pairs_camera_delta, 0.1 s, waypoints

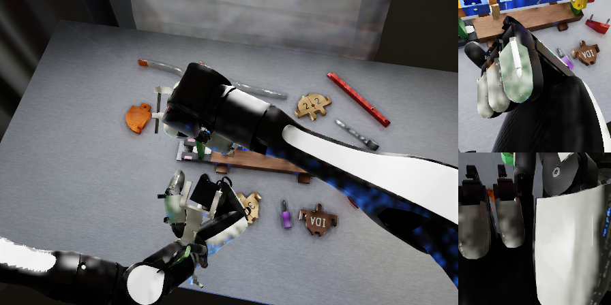R -5 -16 658, 37 68 63, 56 38 -74, 14, tips 39 93 67, 42 56 74, 24 77 -1, 40 74 -13, 55 71 -26. L -65 47 662, -40 -63 67, 81 10 57, 35, tips 20 -101 84, 22 -43 89, 15 -74 14, 32 -73 3, 49 -72 -7. Camera 750, 0 -40 -92

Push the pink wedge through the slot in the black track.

R: position x=+0 y=+0 z=+0 rotation rx=+0.0 ry=-0.2 rz=-0.1 grip=-14 thumb thumb_x=+0 thumb_y=+0 thumb_z=+0 index index_x=+0 index_y=+0 index_z=+0 ring ring_x=+0 ring_y=+0 ring_z=+0 | L: position x=+28 y=+0 z=-2 rotation rx=+1.3 ry=-2.7 rz=+8.6 grip=-3 thumb thumb_x=+0 thumb_y=+0 thumb_z=+0 index index_x=+0 index_y=+0 index_z=+0 ring ring_x=+0 ring_y=+0 ring_z=+0
